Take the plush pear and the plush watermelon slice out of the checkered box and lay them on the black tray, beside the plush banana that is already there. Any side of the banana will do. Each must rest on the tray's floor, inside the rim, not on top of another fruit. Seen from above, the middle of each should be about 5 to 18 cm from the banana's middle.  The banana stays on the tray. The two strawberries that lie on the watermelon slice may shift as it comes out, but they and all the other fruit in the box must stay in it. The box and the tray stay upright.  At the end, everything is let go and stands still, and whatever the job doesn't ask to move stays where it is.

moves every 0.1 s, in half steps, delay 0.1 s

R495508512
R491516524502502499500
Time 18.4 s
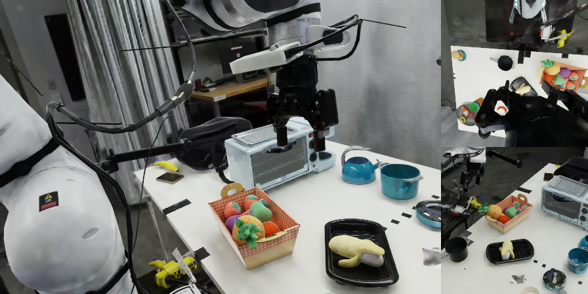C519 R527555382491598484445509583088e433459333

R481532550503502498500
R474548575507506496500
R463566604509508495500
R455580623510510494500
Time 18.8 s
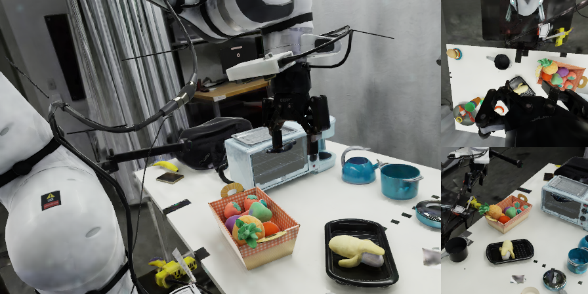C519 R525560389492599485445508583088e434459334

R450588635512510493494
R448592638512510493494
R449594640513510495493
R449592640513512495500
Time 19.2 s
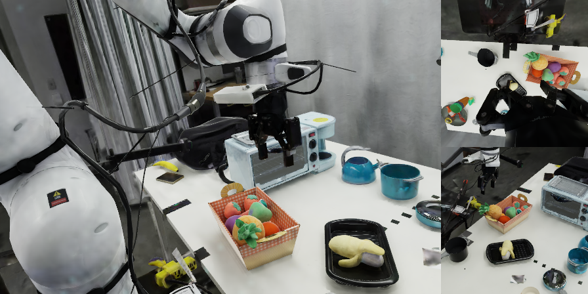C519 R517572408495599490448506585082e439459339

R452596638511512496500
R453600635511512496500
R459604625511510498500
R466606614508510498500
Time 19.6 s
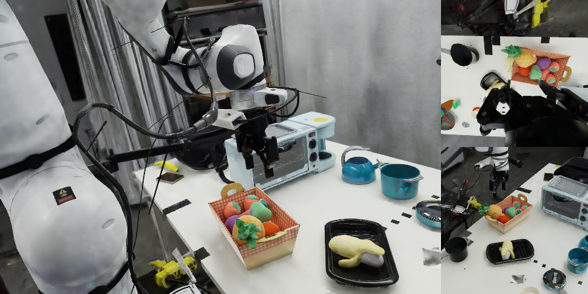C519 R508586428498600497451502587080e447460348

R480604597505508497500
R487602586503506498500
R494586566
R499570551
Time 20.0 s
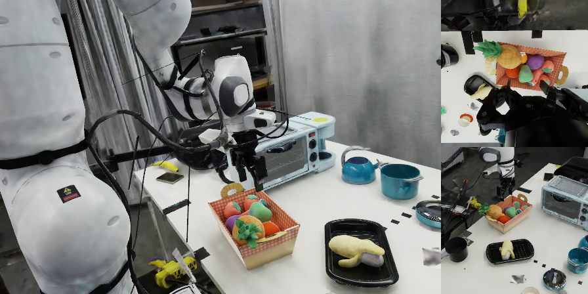C519 R503601440499600499453500588080e457464359

R504542535
R507518524
R509504516
R510496513
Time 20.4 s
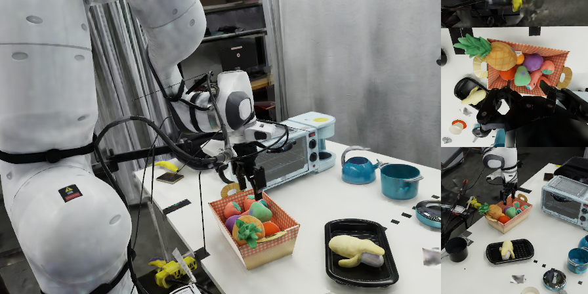C519 R502609444498600500454499589080e463467365

R508496509
R507496508
R506498506
R505500504
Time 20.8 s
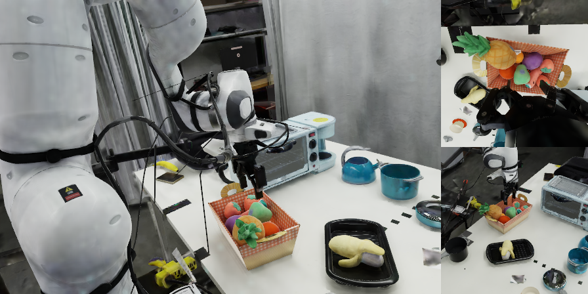C519 R503608445499600500454500589080e463468365

hold
hold
hold
hold
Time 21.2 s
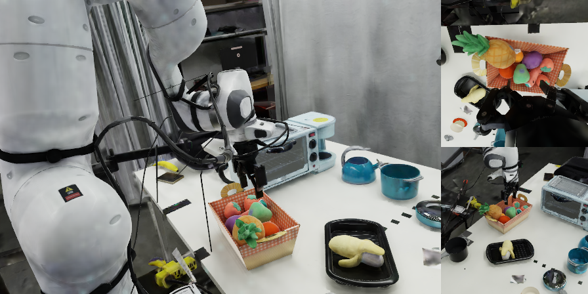C519 R503608446499600500455500589080e464468365

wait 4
R503520501
R508540502
R509566504
R509584504
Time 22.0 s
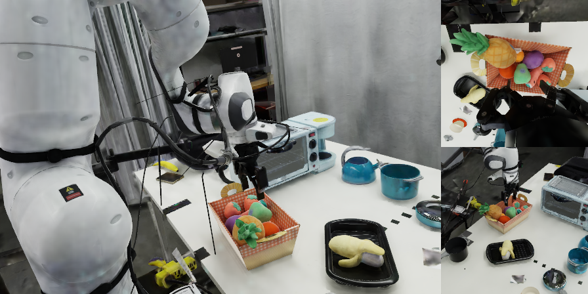C519 R504611446500600500454500589080e465469366

R506582506
R502572508
R502556508
R502544508
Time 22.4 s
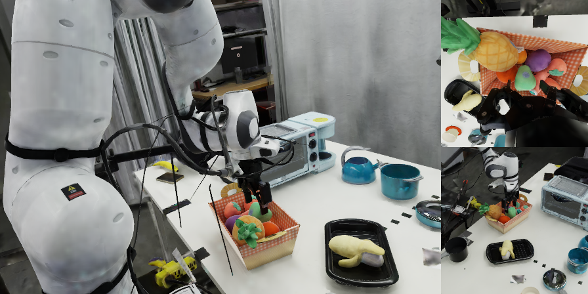C519 R505622445499600500454500589080e471474372

R502528508
R501518506
R500508504502502499460
R502502503502500499460
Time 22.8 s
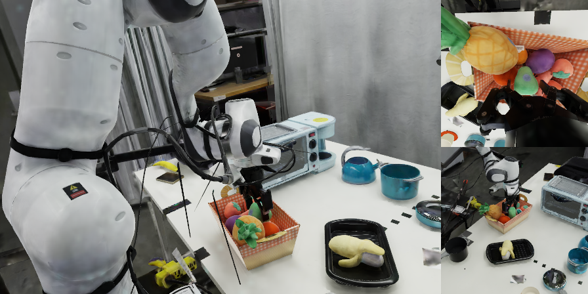C519 R505627446499600500454500589078e473477375

R501498502500500500460
R500498500500500500460
R502498499500500500460
R499498498500500500460
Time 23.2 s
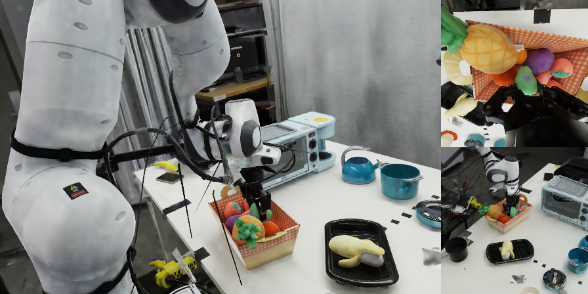C519 R505628447499600500454500589051e474477375

R499498498500500500460
R499498498500500500460
R497476495
R495456491
R496418489
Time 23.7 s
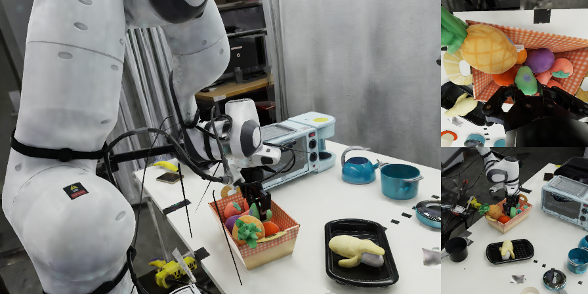C519 R505627447500600500454500589051e473476375

R494386485
R505360476499506505490
R519348468497512511490
R551380457498522520490
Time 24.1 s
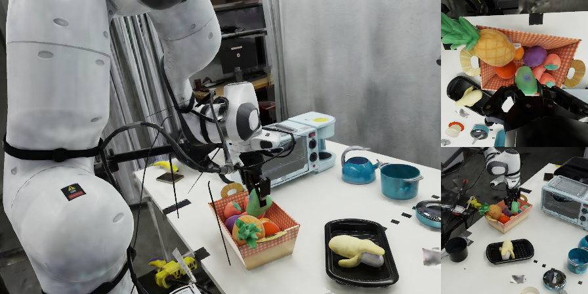C519 R507614448500600500457499590051e469472369

R580416454498530529490
R611464452499540538490
R634498455500548544490
R648520461500552548490
